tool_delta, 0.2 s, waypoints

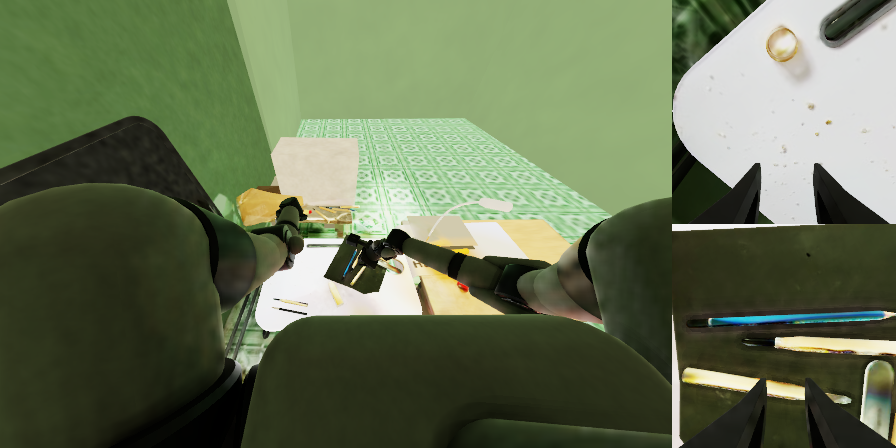R 102 660 421, -37 91 20, 45 -1 89, 23. L -203 651 513, 0 100 1, 80 0 -60, 31. Base. Camera 726, 0 72 69, 100 0 0

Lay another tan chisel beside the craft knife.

R486524494498501503501 L500500500500500500501 B500500500
